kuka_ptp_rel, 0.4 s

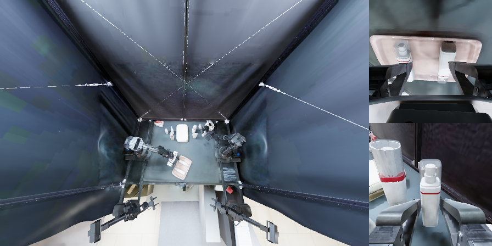R joints -49 0 64 -1 -42 -6, 290 -204 102, 69 62 -38, 70 -70 12, 28. L joints -10 5 32 -20 29 -151, -114 65 74, -24 -37 -90, 90 -43 -7, 53. Camera -226 8 1254, 44 -1 -90, 1 -100 2

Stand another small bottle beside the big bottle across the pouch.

R: PTP_REL {A1 0.79, A2 5.53, A3 2.70, A4 -0.51, A5 -12.63, A6 4.12}
R: GRIP(0.0)
L: PTP_REL {A1 -5.56, A2 4.23, A3 -5.23, A4 7.48, A5 -0.01, A6 -10.80}
L: GRIP(53.7)
